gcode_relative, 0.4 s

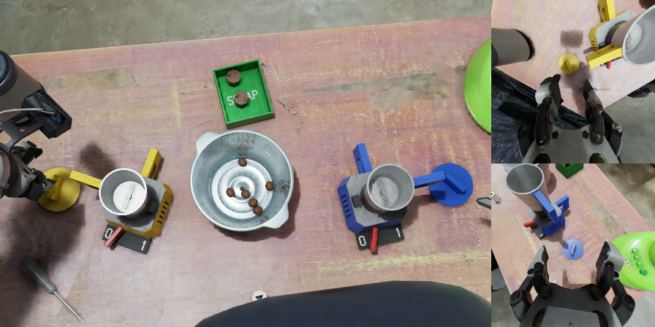R 346 -387 154, 45 67 -59, 84 -54 3, 96. L 407 333 183, 16 -13 -98, -75 -66 -3, 39. Camera 194 27 1082, 22 -2 -98, -9 -100 0

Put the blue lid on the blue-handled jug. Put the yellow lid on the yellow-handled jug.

T1 G91 G1 X2.6 Y-27.0 Z-35.6 A3.5 B-2.1 C-6.9 S41.1
T2 G91 G1 X2.7 Y11.6 Z-42.2 A-1.3 B-0.6 C12.2 S38.4
